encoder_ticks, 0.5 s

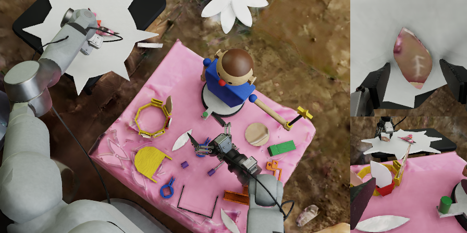R joints -47 69 -11 72 16 9 -47, 429 121 115, 19 94 -27, 98 -20 0, 100. L joints 23 -45 22 -26 42 7 57, 375 729 -32, -15 47 -87, -95 -30 0, 60. Camera 158 -1 1275, 20 16 -97, 64 -77 0
1517,2831,1923,2866,2231,2151,1514,100,2314,1532,2294,1750,2528,2124,2701,60

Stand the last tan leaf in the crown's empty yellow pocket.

1517,2831,1923,2866,2231,2151,1514,100,2317,1535,2294,1743,2527,2125,2701,19
